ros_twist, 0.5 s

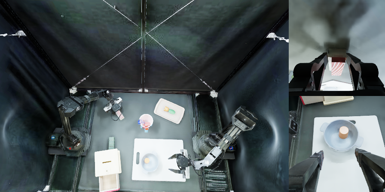R -141 -175 197, -2 82 -57, 100 1 -1, 50. L 231 190 17, -41 -35 -84, 65 -76 0, 35. Camera -190 -12 1241, 42 0 -91, 3 -100 1

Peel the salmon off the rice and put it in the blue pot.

right_twist: {linear: {x: -0.001, y: -0.001, z: -0.002}, angular: {x: 0.00, y: 0.00, z: 0.00}}
right_gripper: {position: 0.051}
left_twist: {linear: {x: -0.079, y: -0.042, z: 0.125}, angular: {x: 0.18, y: -0.19, z: 0.06}}
left_gripper: {position: 0.000}
